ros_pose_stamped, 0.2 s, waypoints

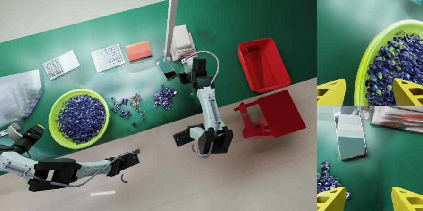R 332 -313 171, 57 -4 -82, 0 -100 4, 48. L 328 539 174, 63 -18 -75, 21 -90 39, 49. Camera 65 -40 956, 19 -8 -98, -37 -93 0
right_pose: {position: {x: 0.3321, y: -0.3132, z: 0.1707}, orientation: {x: 0.955, y: 0.007, z: 0.297, w: 0.021}}
right_gripper: {position: 0.0480}
left_pose: {position: {x: 0.3281, y: 0.5388, z: 0.1737}, orientation: {x: 0.921, y: 0.166, z: 0.316, w: 0.155}}
left_gripper: {position: 0.0494}

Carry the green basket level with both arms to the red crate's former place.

right_pose: {position: {x: 0.3306, y: -0.2710, z: 0.1678}, orientation: {x: 0.956, y: -0.011, z: 0.293, w: -0.005}}
right_gripper: {position: 0.0478}
left_pose: {position: {x: 0.3332, y: 0.5596, z: 0.1654}, orientation: {x: 0.906, y: 0.173, z: 0.346, w: 0.174}}
left_gripper: {position: 0.0481}
